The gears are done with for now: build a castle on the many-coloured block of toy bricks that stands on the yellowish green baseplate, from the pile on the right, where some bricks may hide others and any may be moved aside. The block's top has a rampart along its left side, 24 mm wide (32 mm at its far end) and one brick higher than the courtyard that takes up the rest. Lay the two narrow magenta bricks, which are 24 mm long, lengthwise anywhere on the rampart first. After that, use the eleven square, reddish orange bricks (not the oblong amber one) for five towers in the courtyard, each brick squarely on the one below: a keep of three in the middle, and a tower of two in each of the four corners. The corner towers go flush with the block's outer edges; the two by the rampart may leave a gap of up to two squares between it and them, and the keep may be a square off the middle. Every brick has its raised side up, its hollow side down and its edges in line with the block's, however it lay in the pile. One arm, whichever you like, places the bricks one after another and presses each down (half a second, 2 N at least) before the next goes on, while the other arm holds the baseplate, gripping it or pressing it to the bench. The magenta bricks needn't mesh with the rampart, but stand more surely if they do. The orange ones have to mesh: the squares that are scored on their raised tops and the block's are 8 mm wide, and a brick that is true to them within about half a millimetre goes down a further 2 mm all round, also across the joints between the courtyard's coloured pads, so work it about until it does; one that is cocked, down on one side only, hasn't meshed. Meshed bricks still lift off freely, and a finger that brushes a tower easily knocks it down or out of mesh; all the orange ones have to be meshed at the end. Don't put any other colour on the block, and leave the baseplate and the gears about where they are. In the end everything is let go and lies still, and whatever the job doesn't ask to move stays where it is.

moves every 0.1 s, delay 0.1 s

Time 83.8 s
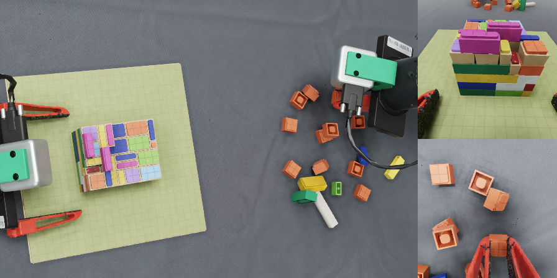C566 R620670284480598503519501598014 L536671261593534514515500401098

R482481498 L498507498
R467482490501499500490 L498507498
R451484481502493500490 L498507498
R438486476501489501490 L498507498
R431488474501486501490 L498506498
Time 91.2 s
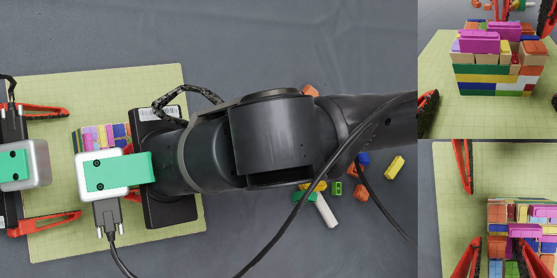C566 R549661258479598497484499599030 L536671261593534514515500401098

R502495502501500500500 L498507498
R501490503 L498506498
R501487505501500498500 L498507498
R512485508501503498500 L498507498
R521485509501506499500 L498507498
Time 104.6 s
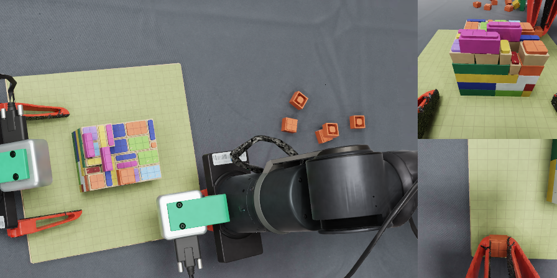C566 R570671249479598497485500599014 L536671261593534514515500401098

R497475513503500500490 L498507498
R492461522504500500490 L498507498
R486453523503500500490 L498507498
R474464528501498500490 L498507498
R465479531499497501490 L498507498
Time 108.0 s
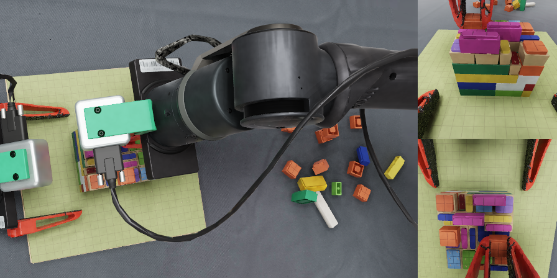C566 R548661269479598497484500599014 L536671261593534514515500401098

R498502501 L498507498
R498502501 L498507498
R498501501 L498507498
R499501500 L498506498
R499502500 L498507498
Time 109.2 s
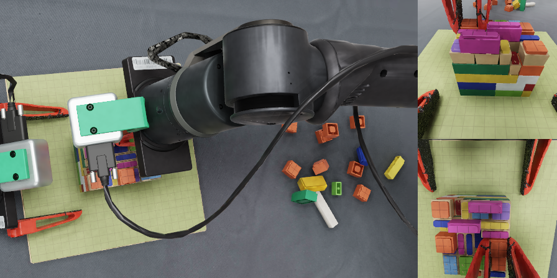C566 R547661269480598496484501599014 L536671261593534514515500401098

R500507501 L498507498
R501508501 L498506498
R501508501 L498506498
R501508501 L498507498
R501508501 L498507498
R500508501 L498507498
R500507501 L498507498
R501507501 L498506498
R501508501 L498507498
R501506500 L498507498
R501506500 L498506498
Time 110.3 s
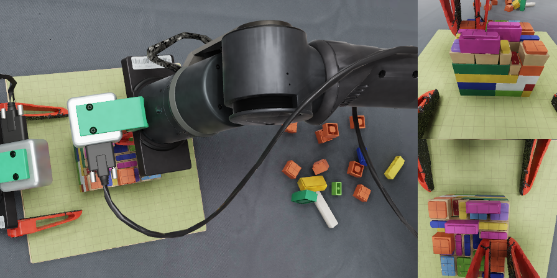C566 R547662270480598497483500599014 L536671261593534514515500401098

R501506500 L498506498
R500506500 L498507498
R500506499 L498507498
R501506500 L498506498
R501506500 L498507498
R501506500 L498507498
R500506500 L498507498
R500506500 L498507498
R500502500 L498506498
R500498501 L498506498
R500498501500501500517 L498507498
R500498501500501500517 L498507498
R500499501500501500513 L498507498
L498507498
R501498501 L498506498
R501498500 L498507498
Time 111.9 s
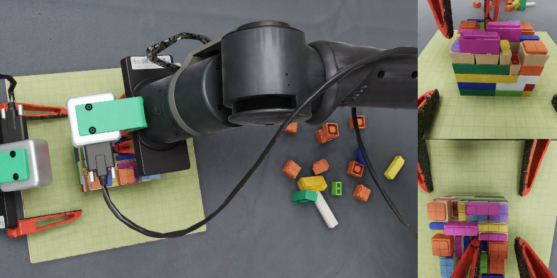C566 R547662270479598497484500599030 L536671261593534514515500401098

R501498500 L498507498
R501496501 L498507498
R502494503501500499500 L498506498
R502489503 L498507498
R503485503 L498507498
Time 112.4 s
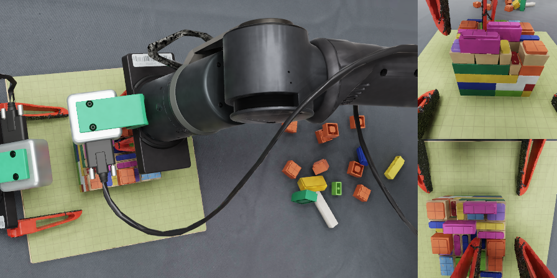C566 R547661270479598497484499599030 L536671261593534514515500401098

R515485501501497499500 L498506498
R528486500501495498500 L498506498
R551494500501483494500 L498507498
R566499500502472491500 L498507498
R571503499504464490500 L498507498
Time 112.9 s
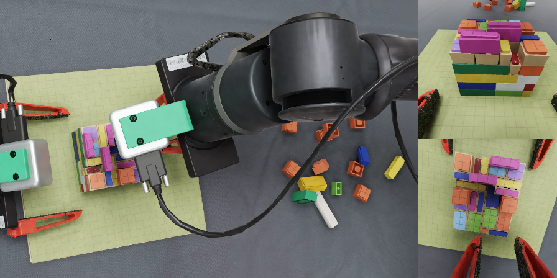C566 R559656270485599495464499593030 L536671261593534514515500401098

R569505499506457490500 L498507498
R567506499508456490500 L498507498
R567507498510456491500 L498507498
R569506497511458494500 L498507498
R574505497511461495500 L498506498
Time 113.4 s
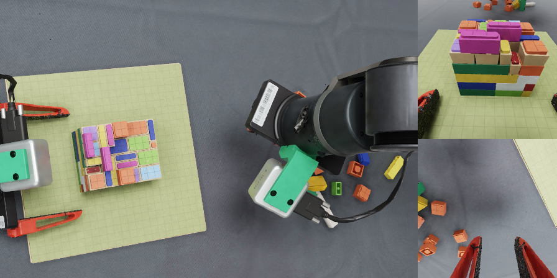C566 R590657271501600507406498534030 L536671261593534514515500401098

R570506498507476497500 L498507498
R563509498504489498500 L498507498
R539510503502497499500 L498507498
R519512505 L498507498
R504508505 L498507498
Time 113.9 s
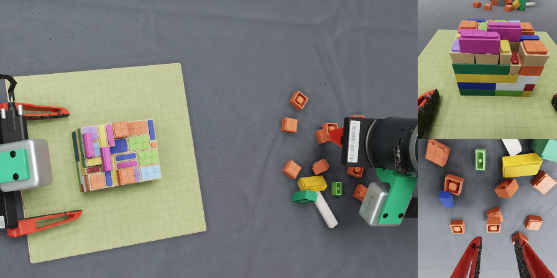C566 R615661272500599517400500501030 L536671261593534514515500401098

R501503501 L498506498
L498507498
L498507498
L498507498
L498507498
L498507498
L498507498
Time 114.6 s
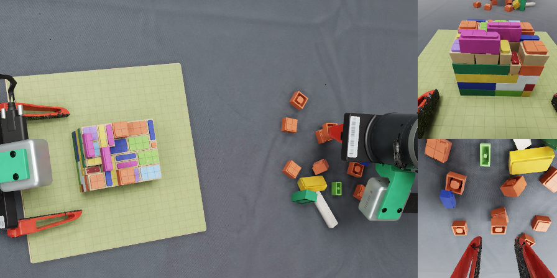C566 R616662273501599517400500501030 L536671261593534514515500401098

L498506498
L498507498
L498507498
L498507498
L498507498
R499508499500499500500 L498507498
R499515497 L498507498
R500516498 L498507498
R500513501 L498507498
R500509503 L498507498
R500506503 L498507498
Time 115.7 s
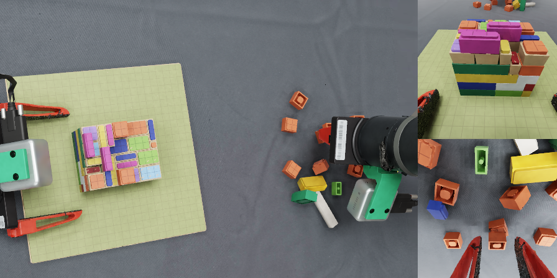C566 R615668273500599517400500500030 L536671261593534514515500401098

R500504503 L498506498
R501502502 L498507498
R500501501 L498507498
R501501501 L498506498
R501501501501500500470 L498507498
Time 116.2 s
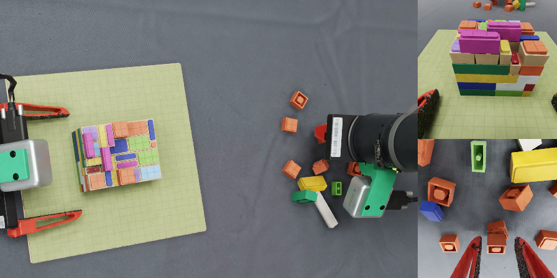C566 R615669273500599517400500500030 L536671261593534514515500401098

R501501500501500500470 L498507498
R501501499500500500484 L498507498
R501501500500500500486 L498507498
R501501499500500500486 L498507498
R500501499500500500486 L498507498
R501498501 L498506498
R501495501501501501490 L498507498
R501493501500501500490 L498507498
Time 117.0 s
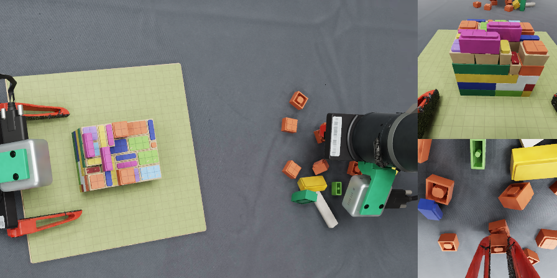C566 R615669274500598518400500500014 L536671261593534514515500401098

R503492500 L498507498
R502494501 L498507498
R502496501 L498507498
R503497501 L498507498
R503497501 L498507498
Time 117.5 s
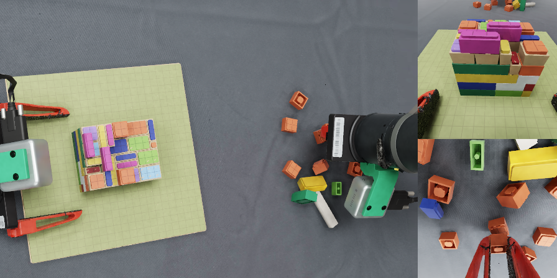C566 R615668273499598517400499500014 L536671261593534514515500401098

R502497501 L498507498
R501498501 L498507498
L498507498
L498507498
L498507498
L498507498
L498507498
L498507498
L498507498
R499491502 L498507498
R497483503501500500490 L498507498
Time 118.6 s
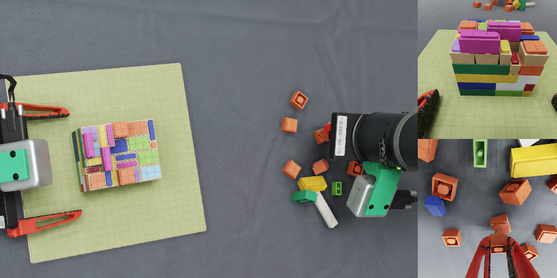C566 R615667274500599517400500501014 L536671261593534514515500401098

R483485496496506500490 L498507498
R471492487490511501490 L498507498
R455499482479519505490 L498507498
R451502479471527508490 L498507498
R454505480469531512490 L498507498
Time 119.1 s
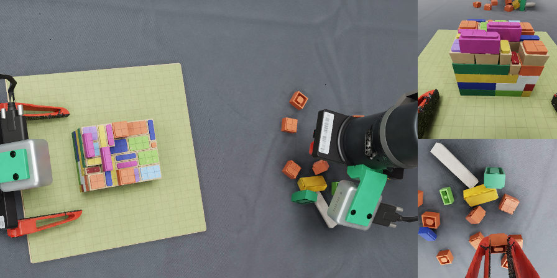C566 R605663266499600493404500527014 L536671261593534514515500401098

R458509477468533516490 L498507498
R466512476470535519490 L498507498
R469515475471536521490 L498507498
R471513475475536524490 L498506498
R471511476478537526490 L498507498
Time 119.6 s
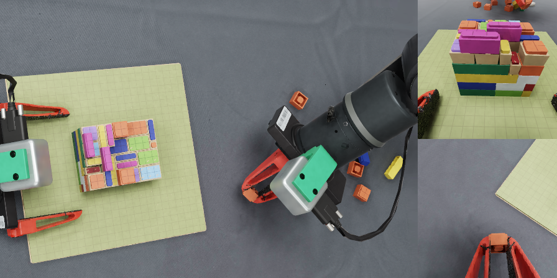C566 R584665254450576457436501577014 L536671261593534514515500401098

R473510480485530522490 L498507498
R474510484492523518490 L498507498
R478509491497513511490 L498507498
R485511497500506504490 L498507498
R491509502 L498507498
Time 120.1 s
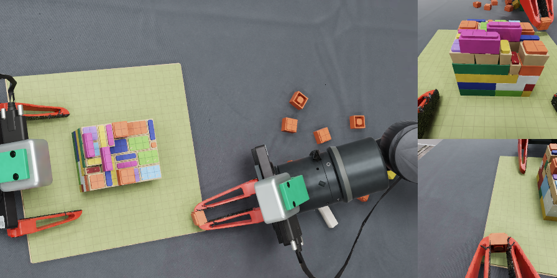C566 R571668248416547474472503596014 L536671261593534514515500401098

R494508501502499501490 L498506498
R497507502 L498506498
R498505501 L498507498
R497503500 L498507498
R498503499 L498507498
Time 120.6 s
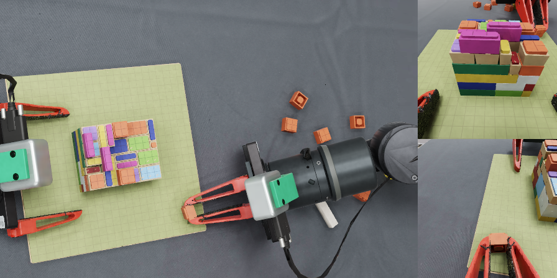C566 R570671249415547476473501596014 L536671261593534514515500401098

R498503499500500500520 L498507498
R498502499500500500520 L498507498
R498502500500500500515 L498506498
R498502500 L498507498
R498501500 L498507498
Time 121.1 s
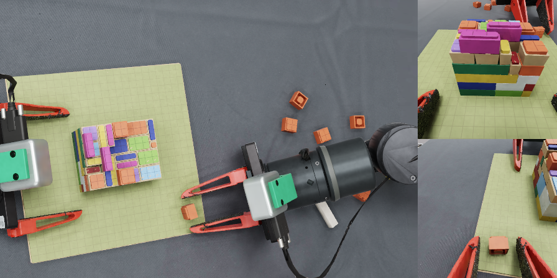C566 R569671249415547476473501596033 L536671261593534514515500401098

L498506498
L498507498
R500493506504500494515 L498507498
R500486513507500487515 L498507498
R500483514513499474508 L498507498
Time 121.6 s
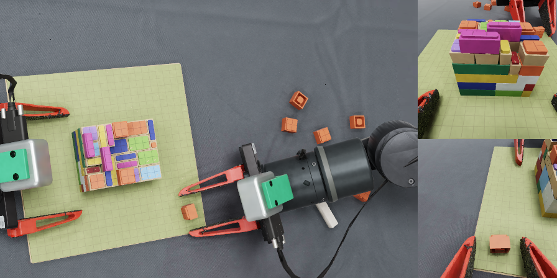C566 R569671249419553477474502597043 L536671261593534514515500401098

R499485510515499463500 L498507498
R495486503516497459500 L498507498
R491490497514496457500 L498507498
R486492493510495465500 L498507498
R482493490507495473500 L498507498
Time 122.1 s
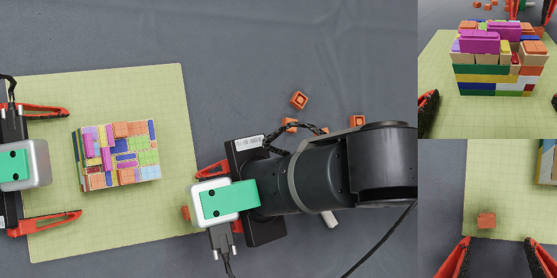C566 R574669252475597495477500597047 L536671261593534514515500401098

R487500492503497486500 L498507498
R487505494501497497500 L498507498
R497506498 L498507498
R501503499 L498507498
L498507498
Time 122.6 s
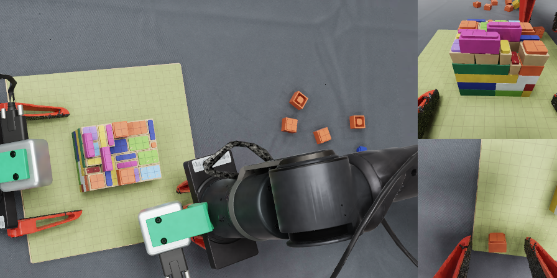C566 R569669249493600498473500596047 L536671261593534514515500401098

L498507498
L498506498
L498507498
L498507498
L498506498
L498507498
L498507498
L498507498
L498507498
L498507498
R501503499499498501482 L498507498
R502507498499496501482 L498507498
R502507500499498501490 L498507498
R502506502 L498507498
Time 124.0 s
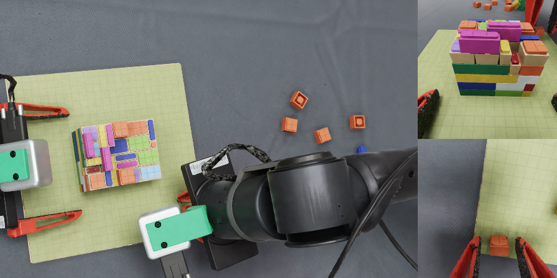C566 R569670248493600498469500595030 L536671261593534514515500401098

R501503502 L498507498
R499501501 L498507498
R499500501501500500470 L498507498
R499500501501500500470 L498506498
R499500500500500500485 L498507498
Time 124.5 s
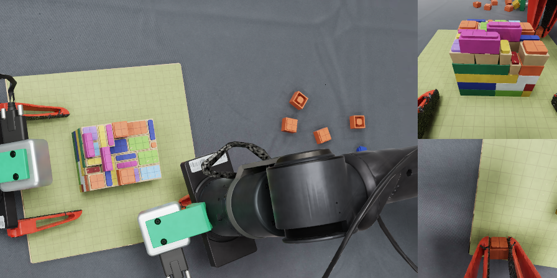C566 R570671249493600498469500595015 L536671261593534514515500401098

R500501500500500500486 L498507498
R500500499500500501486 L498506498
R500500499500500501486 L498507498
R501498501500501499490 L498507498
R502496502 L498507498
R502494501 L498507498
R502492499 L498507498
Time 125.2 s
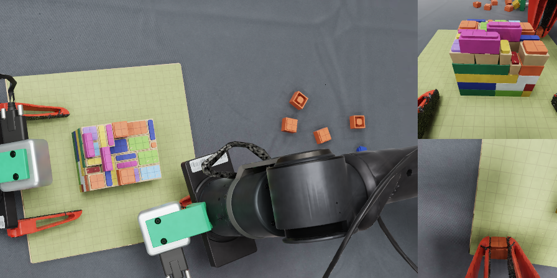C566 R570671249493600498470500595014 L536671261593534514515500401098

R500493499498500505490 L498507498
R499494499496499511490 L498506498
R504501498491498524490 L498507498
R507506495486498535490 L498507498
R516510497482502539490 L498507498
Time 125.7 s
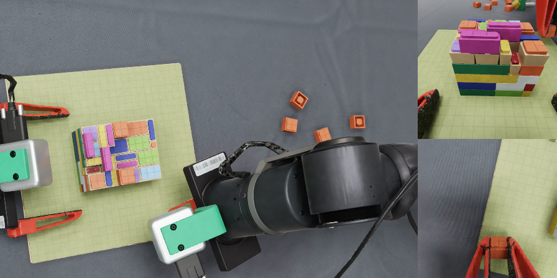C566 R565669246467593486462500593014 L536671261593534514515500401098

R518511499481504541490 L498507498
R515509503481504538490 L498507498
R511507505481502534490 L498507498
R505504509488502523490 L498507498
R499504509493502513490 L498507498
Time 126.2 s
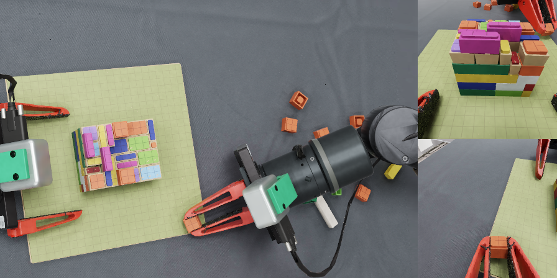C566 R570670246418543462459502591014 L536671261593534514515500401098

R496501505498500507490 L498507498
R497501505 L498507498
R498500502 L498507498
R499500502 L498506498
R499500502501501500520 L498507498
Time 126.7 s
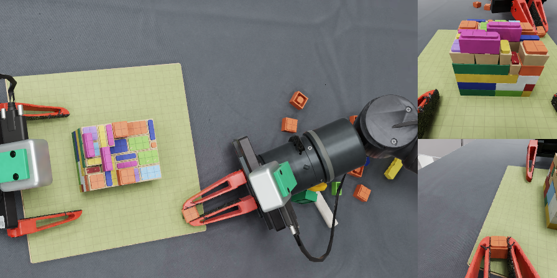C566 R570671248414534461459502591014 L536671261593534514515500401098

R499500502501501500520 L498507498
R500500501501500500515 L498506498
L498507498
L498507498
L498507498
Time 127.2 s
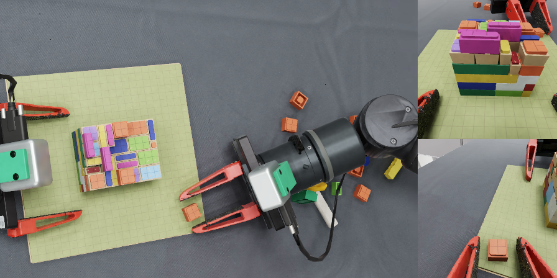C566 R570671249414535462460501591033 L536671261593534514515500401098

L498507498
R500493508505500494515 L498507498
R501486515509501488515 L498507498
R502483515515501475508 L498507498
R505487511519501463500 L498507498
R500487504522498460500 L498506498
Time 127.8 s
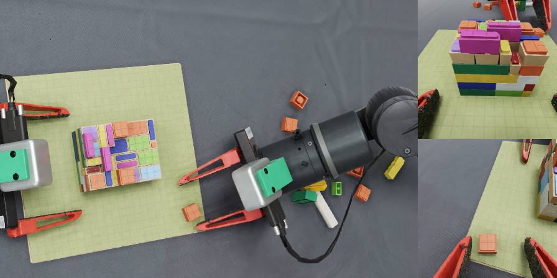C566 R571670252429563470462502593047 L536671261593534514515500401098

R498491498520496458500 L498507498
R490492492515495468500 L498507498
R486494489510495477500 L498507498
R491501491505497487500 L498507498
R492506495502498496500 L498506498
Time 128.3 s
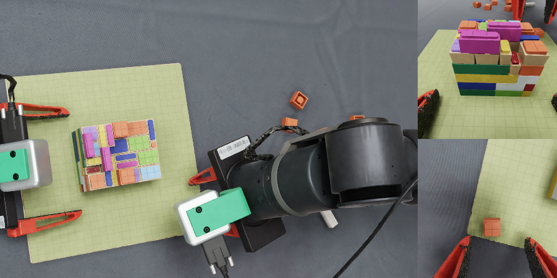C566 R572668251479597491461500592047 L536671261593534514515500401098

R497505496 L498507498
R500503497 L498507498
L498507498
L498507498
L498506498
L498507498
L498507498
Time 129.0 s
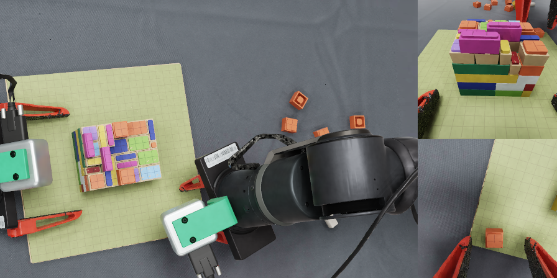C566 R571669250481598492460500591047 L536671261593534514515500401098

L498506498
L498507498
L498507498
L498507498
L498507498
L498506498
R500503498499499501482 L498507498
R501507497499498501482 L498507498
R501506498499499500490 L498507498
R500504499 L498507498
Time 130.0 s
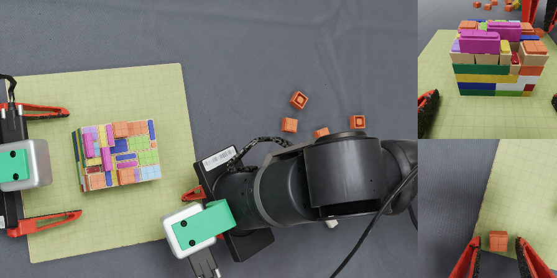C566 R571671249482598491459501591031 L536671261593534514515500401098

R499502501 L498507498
R499502502501500501500 L498507498
R499501502501500501470 L498507498
R499500500500500501470 L498507498
R500500500500500501484 L498507498
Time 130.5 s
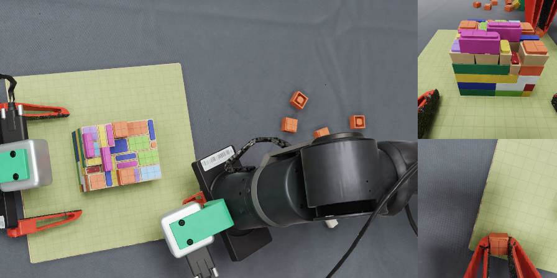C566 R571672249481598492459500591015 L536671261593534514515500401098

R500500500500500501487 L498507498
R500500500500500500487 L498507498
R500500500500500500487 L498507498
R501497501 L498507498
R502494502500500499490 L498507498
R502493501 L498507498
